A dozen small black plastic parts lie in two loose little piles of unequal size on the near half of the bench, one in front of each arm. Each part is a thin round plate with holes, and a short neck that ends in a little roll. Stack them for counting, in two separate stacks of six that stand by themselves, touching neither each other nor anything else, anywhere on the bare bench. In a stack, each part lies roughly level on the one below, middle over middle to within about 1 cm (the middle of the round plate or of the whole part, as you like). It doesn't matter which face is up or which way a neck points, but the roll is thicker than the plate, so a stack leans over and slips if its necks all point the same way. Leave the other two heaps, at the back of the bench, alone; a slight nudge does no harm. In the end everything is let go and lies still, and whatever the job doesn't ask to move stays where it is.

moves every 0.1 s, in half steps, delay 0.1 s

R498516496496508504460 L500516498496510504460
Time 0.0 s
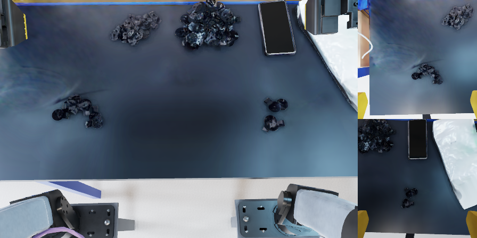C571 R560600320499589545600500504093 L424599317501589546600499501093

R494534490492516508460 L498534496492520510460
R487572481483534515470 L498572492483544521470
R481594475479550519489 L496598490477564531489
R475618469477570521494 L493626486474590537495
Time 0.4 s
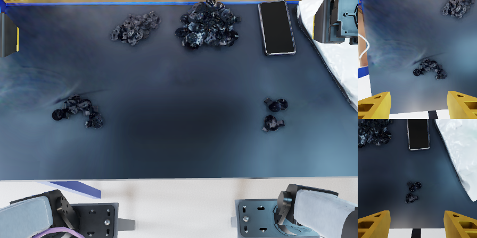C571 R558609318497593536600505495046 L424607316502592539599502490046

R474632467475586521500 L493640486472608539500
R476642467473598517500 L491650488470622537500
R477644471473604513500 L490654494470630533500
R479638477476602507500 L490650496469630525500
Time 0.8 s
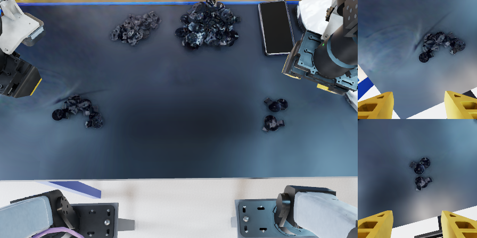C571 R552636309497599513587508451043 L424635311502599517576509436044

R479636481476600503500 L490644496471626517500
R486606491482582499500 L492606498478602511500
R492576496488564497500 L492576500486580507500
R498536506498540496500 L496538498492550504500
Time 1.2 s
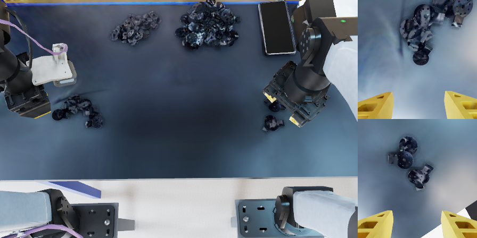C571 R548655305498600499561501420043 L422655311501600502534502406044

R502516504500524496500 L500518496494530502500
R504508498498512496500 L502508490494516500500
R504508492496508496500 L505508486492510500500
R504508490494504496500 L505508482490508498500
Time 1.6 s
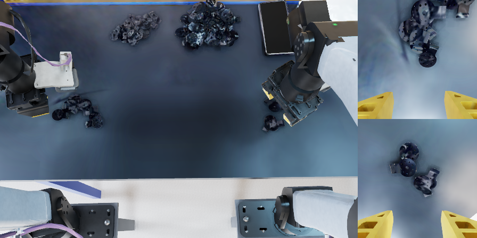C571 R548656307498600502553503415043 L422656313500600504524504403044

R503508488494502496500 L505508482490506498500
R503506488494502496500 L505508482490504498500
R502504490 L505506482492502498500
R502502492 L505504484492500498500
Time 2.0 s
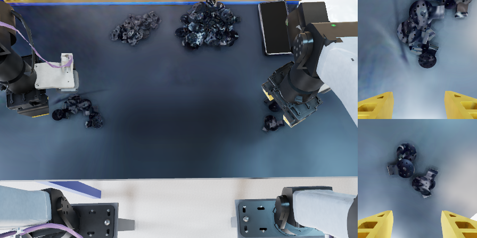C571 R548657306499600501552501414043 L422657312500600503522503402044

R502500494 L503502486494500498500
R500500494 L502500490
R500500494 L502500494
R500500494 L500500496
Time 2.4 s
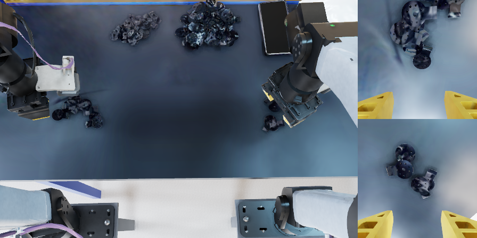C571 R549657306500600501552501414043 L423657311500600501521500402044

R500500494
R500500494
R500500496
R500500496
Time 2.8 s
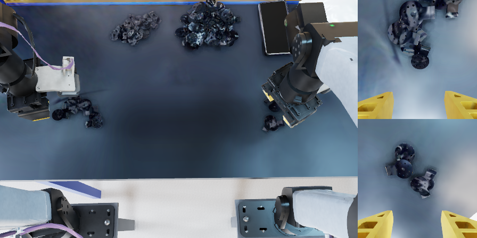C571 R549657306500600500552500414043 L423657310501600500521500402044

hold
hold
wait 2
R498516492500494500500 L498516496
R495534484500488500500 L496536492500498500500
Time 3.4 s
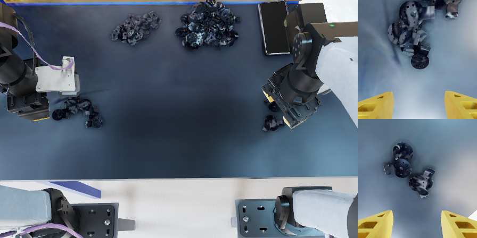C571 R549658305500600499552499414043 L423658310501600499521499402044

R495556486502482500500 L496558496502496502500
R496562506508478502500 L493568512506494502500
R497558526514482501500 L491566524510494504500
R496552536516484501500 L489558531514496503500
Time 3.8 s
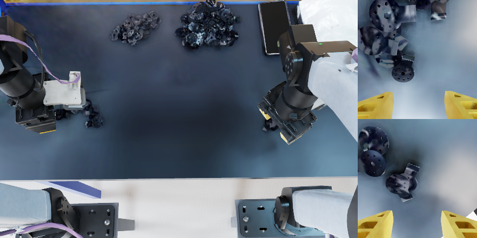C571 R548668298500600492556493418043 L424668305502600493521493402044

R496532538518488501500 L489534533516496503500
R498514538518490501500 L489516533514496503500
R498504536516494501500 L489504533512496503500
R499500530514494501500 L491502526510496504500
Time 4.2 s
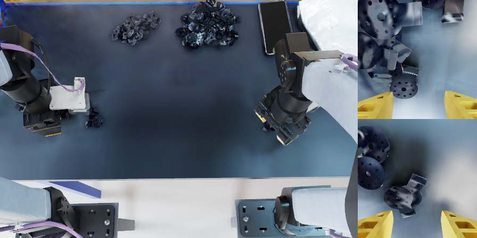C571 R548672300500600494558495419043 L423672306501600496521496402044

R499500524512494501500 L491500522508496502500
R499500522510494500500 L491500520508496502500
R499500518508496500500 L493500518506496502500
R501500512506498500500 L495498514506496502500
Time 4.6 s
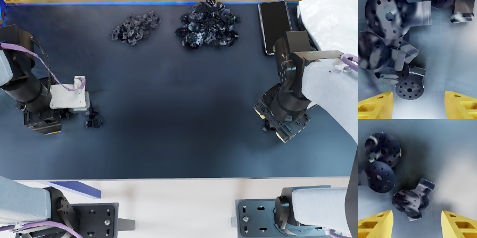C571 R548672302500600497560498420043 L423673308501600498521498402044

R500510508 L494506510504496502500
R500520504 L496512506
R500522500 L498518504
R500520500 L500518498
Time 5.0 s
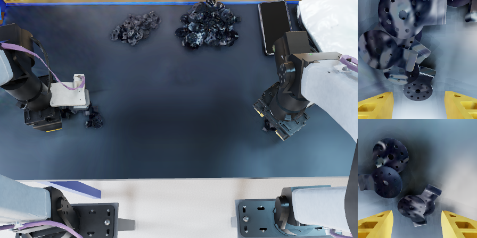C571 R548674303500600499560499420043 L422674310500600501522501403044

R500514502 L500520494
R500514502 L502520490
R500508500500500500481 L502514490498498498481
R500502498498500500481 L502508490498498498481
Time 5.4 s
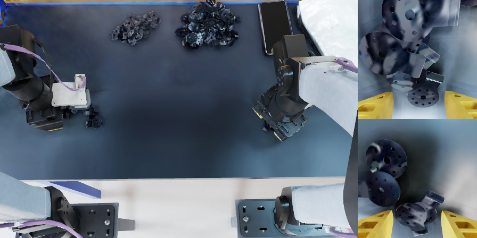C571 R548675303500600500561500420038 L422675310500600501522501403039

R500502496498500500487 L502506490498498498487
R500502498498500500494 L500506492498500500494
R500502496498500500494 L500506492498500500495
R500502498498500500494 L500506492498500500495
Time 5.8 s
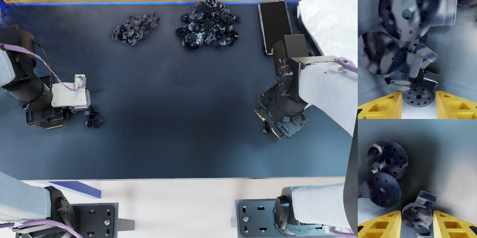C571 R548675303500600500561500421027 L422675310500600501523501403027

R500502496498502500505 L502506492498500500505
R498474498498500500500 L504478494498498500500
R496444498 L506448494498496500500
R468432507498476500500 L548436502498474500500
R441426521500454500500 L587428512500454500500
R411446526500432502500 L635444520502430500500
R401466525498420500500 L657464517498410498500
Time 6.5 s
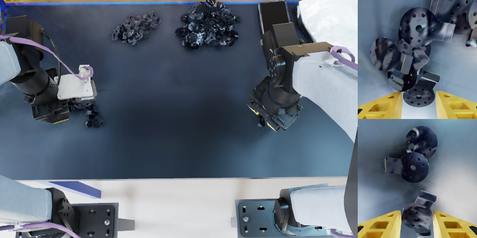C571 R539668307500600502576501435027 L433669313499600501536502407027

R403484521494418498500 L655476515498398498500
R407488522494420498500 L647482519496392498500
R431494519496438500500 L609498511496408498500
R453500516498454500500 L576506506496424498500
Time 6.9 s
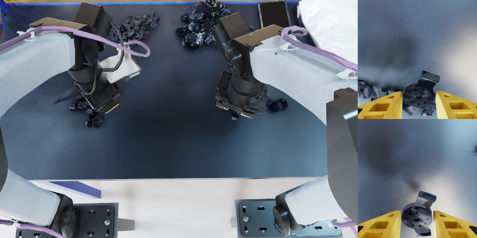C571 R525668310500600500595500468027 L455667317499600502567502426027

R476500507498474500500 L540502498496450498500
R486494509500486502500 L522496505500470498500
R491486514504494502500 L516488507502484498500
R491486514 L516486507502494498500
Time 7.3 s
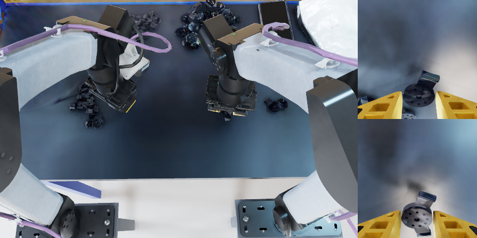C571 R522670310502600498598498482027 L460670316498600499584501446027

R491486514 L516486507
R491486514 L516488507
R493486512 L512492501
R496492506 L506496496
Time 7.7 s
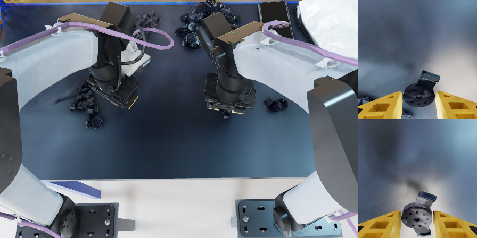C571 R521668312501600500599499483027 L462668318499600502585502447027

R500496500 L502498494
L502498494
L502500496
hold
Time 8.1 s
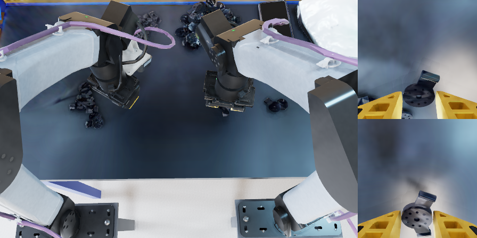C571 R521668312500600500599500483027 L462668317499600501585502447027

hold
hold
hold
R502520498 L500522500
R502540500 L500544500
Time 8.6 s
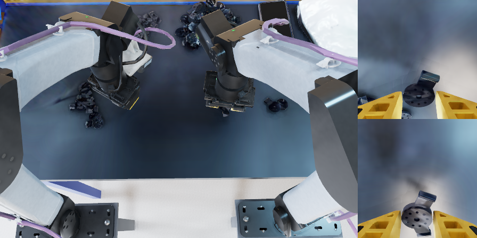C571 R521668312500600500599499483027 L462668317499600500584501447027

R502546502 L500550500
R502552500 L500548500
R504540498 L500530504506500498500
R502528500 L502516506508500496500
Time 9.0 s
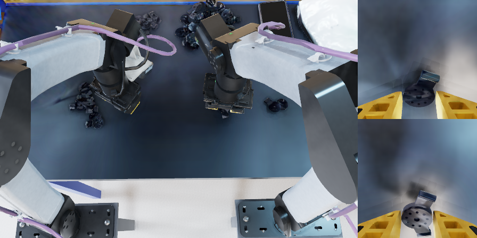C571 R521672312501600499599499483027 L462674316498600497584500446027

R502522500 L502510504506500498500
R504522498 L500510502
R504522496 L500508502
R504522496 L500508502
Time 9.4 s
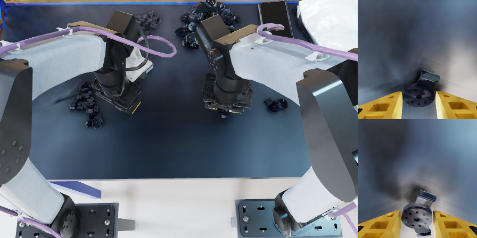C571 R520673313500600500599500483027 L462675317499600499584500447027

R504518496 L500506500
R502510500 L500504500
R502502502500500502514 L500500502502500500514
R502498502500500502510 L500498502502500500510
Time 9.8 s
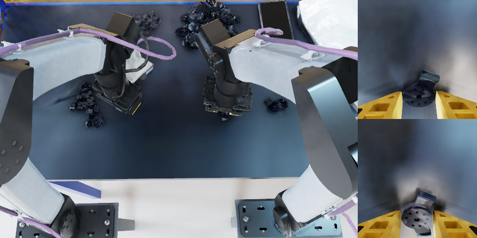C571 R521675312501600500599499483029 L462675317499600499584500446029

R504472500498500500505 L496470500502502500505
R504444498 L490444500
R534424498498484500500 L469426487506524502500
R562408503500470502500 L449410474510548504500
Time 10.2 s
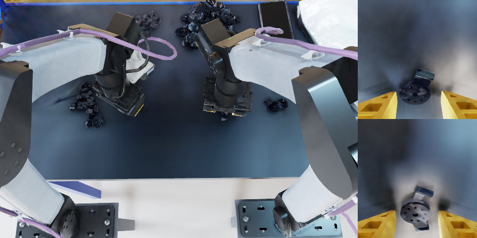C571 R521673312501600498599499486037 L462673316500600500583500444037

R598422503502454502506 L422426460512574505486
R616446499498440500506 L401458441511592512486
R616468493496432500500 L397486431505598520493
R610480487496428498500 L403494438507602520500
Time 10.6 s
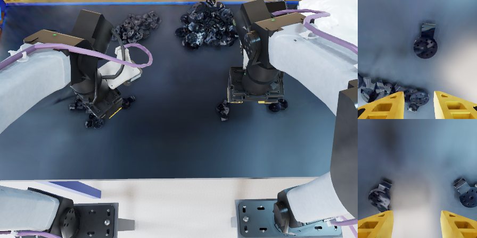C571 R539665315500600501600500505042 L451665309501600508559506420023

R581490482496438500500 L428498459507586518500
R555498481496448500500 L445504475509570514500
R525496485498464502500 L470502493506548510500
R510492490500478502500 L482496503506528508500
